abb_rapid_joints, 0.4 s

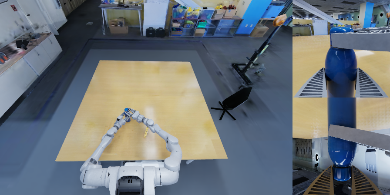R joints -36 -27 -80 -62 -121 -20 -15, 693 129 232, 58 81 -9, -81 59 0, 43. L joints 78 33 25 -89 -32 8 -3, 697 132 146, 88 -39 -27, -40 -92 1, 73. Camera -91 -61 1401, 64 -3 -77, -1 -100 2
T_ROB_R: MoveAbsJ [-36.4,-26.6,-80.1,-61.9,-121.1,-20.3,-14.9], vmax, fine, tool0;
T_ROB_R: g_MoveTo 42.7;
T_ROB_L: MoveAbsJ [77.6,32.6,25.4,-88.9,-32.0,8.0,-2.9], vmax, fine, tool0;
T_ROB_L: g_MoveTo 73.4;

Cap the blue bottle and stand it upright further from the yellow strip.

T_ROB_R: MoveAbsJ [-36.7,-25.9,-80.1,-60.5,-121.1,-21.1,-15.4], vmax, fine, tool0;
T_ROB_R: g_MoveTo 30.2;
T_ROB_L: g_MoveTo 54.7;
